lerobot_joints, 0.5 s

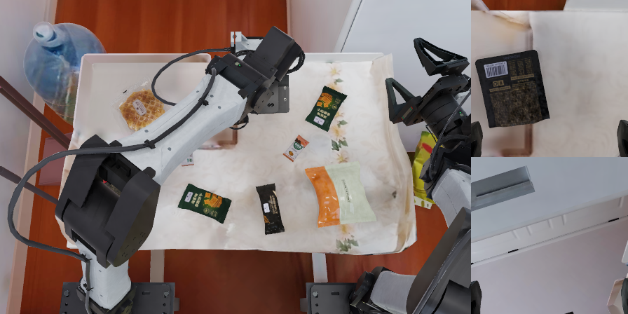R joints -27 85 33 42 -50 97, 392 -286 196, 91 40 -11, -20 19 -96, 97. L joints -38 112 89 -46 -15 -36, 382 -14 103, 43 -1 -90, 2 -100 1, 97. Camera 1 1 864, 32 1 -95, 0 -100 -1
{"right_j1.pos": -27.2, "right_j2.pos": 84.9, "right_j3.pos": 33.2, "right_j4.pos": 41.5, "right_j5.pos": -50.3, "right_j6.pos": 96.6, "right_grip.pos": 99, "left_j1.pos": -38.0, "left_j2.pos": 111.7, "left_j3.pos": 88.6, "left_j4.pos": -46.0, "left_j5.pos": -15.0, "left_j6.pos": -36.4, "left_grip.pos": 99}

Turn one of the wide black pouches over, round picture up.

{"right_j1.pos": -27.2, "right_j2.pos": 84.9, "right_j3.pos": 33.2, "right_j4.pos": 41.6, "right_j5.pos": -50.3, "right_j6.pos": 96.6, "right_grip.pos": 100, "left_j1.pos": -34.8, "left_j2.pos": 111.5, "left_j3.pos": 86.0, "left_j4.pos": -46.3, "left_j5.pos": -17.1, "left_j6.pos": -41.2, "left_grip.pos": 100}
